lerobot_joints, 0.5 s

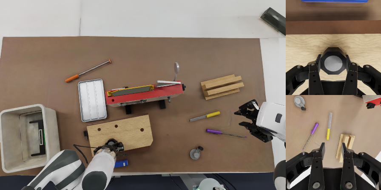R joints 15 -27 -9 -125 -2 105 -104, 438 -357 334, 8 3 -100, 91 39 9, 39. L joints -54 -20 9 -159 18 143 114, 303 159 71, 15 3 -99, -17 99 1, 51. Camera 451 16 885, 13 -3 -99, -1 -100 3
{"right_j1.pos": 15.1, "right_j2.pos": -27.0, "right_j3.pos": -8.8, "right_j4.pos": -125.3, "right_j5.pos": -2.3, "right_j6.pos": 104.7, "right_j7.pos": -103.9, "right_grip.pos": 44, "left_j1.pos": -54.2, "left_j2.pos": -20.5, "left_j3.pos": 9.1, "left_j4.pos": -159.0, "left_j5.pos": 18.4, "left_j6.pos": 143.4, "left_j7.pos": 114.2, "left_grip.pos": 58}

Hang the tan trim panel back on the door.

{"right_j1.pos": 15.1, "right_j2.pos": -27.0, "right_j3.pos": -8.8, "right_j4.pos": -125.3, "right_j5.pos": -2.3, "right_j6.pos": 104.7, "right_j7.pos": -103.9, "right_grip.pos": 45, "left_j1.pos": -55.6, "left_j2.pos": -23.4, "left_j3.pos": 9.6, "left_j4.pos": -158.6, "left_j5.pos": 16.1, "left_j6.pos": 140.1, "left_j7.pos": 116.4, "left_grip.pos": 13}
